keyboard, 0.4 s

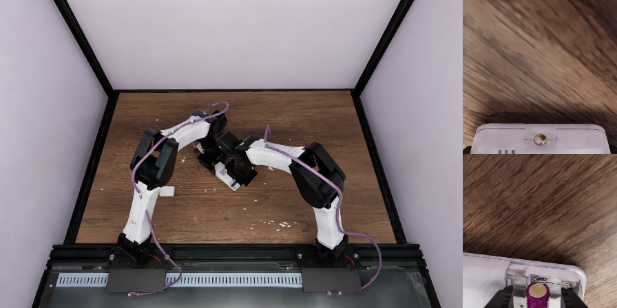R 17 920 454, -12 99 8, 75 14 -65, 21. L -58 928 508, 21 96 -20, 68 1 73, 53. Camera 946, -1 85 52, 100 1 0

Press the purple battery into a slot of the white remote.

R> d1 r6 w1 i1 x2 L> x41
